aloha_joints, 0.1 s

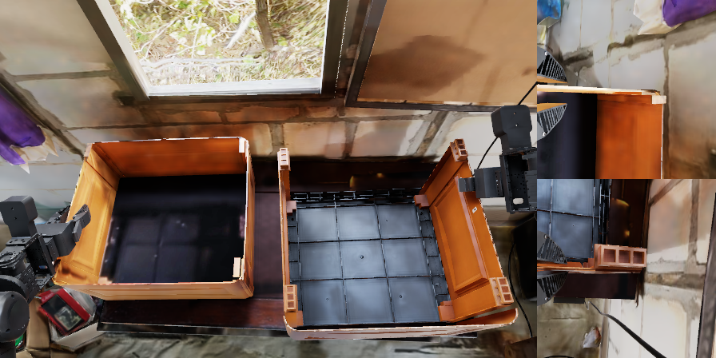R joints 64 -112 -65 -96 -129 55 -32, 510 -356 261, 40 6 -91, 11 -99 -2, 6. L joints 12 41 35 -118 46 65 -4, 461 513 202, 79 4 -62, 5 -100 0, 22. Camera 152 1 988, 45 8 -89, 4 -100 -6
[0.217, 0.718, 0.612, -2.067, 0.797, 1.128, -0.078, 0.23, 1.120, -1.949, -1.128, -1.669, -2.247, 0.963, -0.559, 0.07]

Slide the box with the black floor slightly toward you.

[0.218, 0.714, 0.610, -2.072, 0.796, 1.130, -0.074, 0.00, 1.108, -1.925, -1.131, -1.651, -2.151, 1.012, -0.477, 0.00]
